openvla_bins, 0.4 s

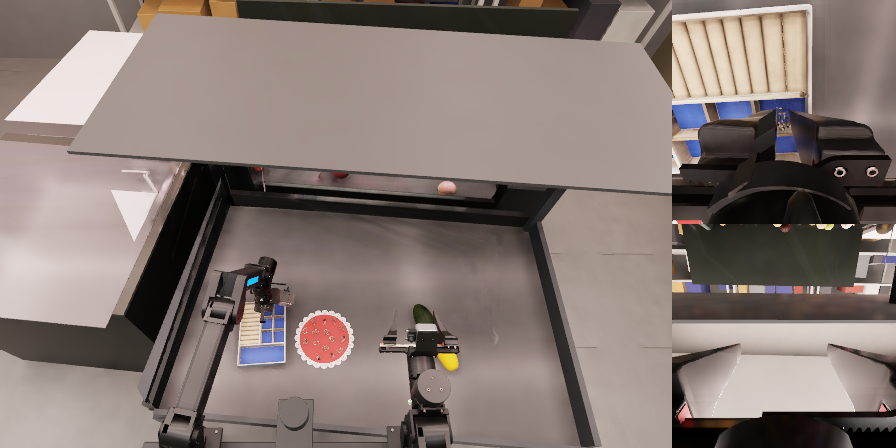R 181 211 899, 2 -79 62, -100 -2 0, 84. L -245 294 1387, -3 58 81, -1 -81 58, 13. Camera 1344, 2 -57 -82

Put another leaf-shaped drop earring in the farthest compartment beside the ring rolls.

128 128 128 128 128 128 255 132 120 113 127 127 126 85
